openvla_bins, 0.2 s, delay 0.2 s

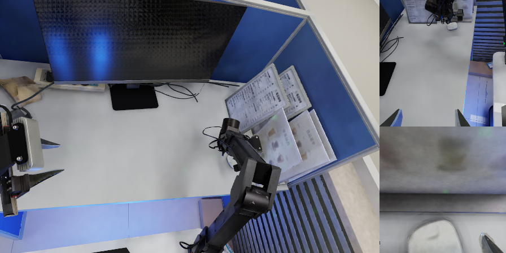R 219 118 983, 52 33 79, 14 88 -46, 87. L -254 60 437, 60 1 80, 31 92 -24, 45. Camera 878, 30 -49 -82

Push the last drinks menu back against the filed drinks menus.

130 135 138 129 128 128 254 128 128 128 128 128 128 132
